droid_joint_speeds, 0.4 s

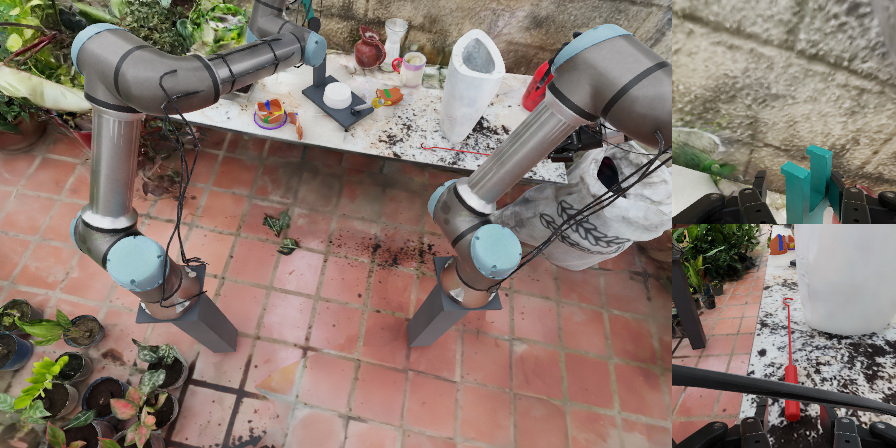R joints 22 -65 98 -75 -62 23, 389 -684 67, 19 79 -59, 97 -24 0, 46. L joints 52 -55 72 -161 -72 -210, 826 30 302, 80 -24 -55, -11 -96 25, 52. Camera -355 -7 947, 49 -4 -87, -4 -100 2

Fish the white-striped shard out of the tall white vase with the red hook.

[0.11, -0.01, 0.28, -0.31, 0.09, 0.09, 0.48, -0.08, -0.26, 0.25, 0.03, 0.07, -0.05, 0.40]
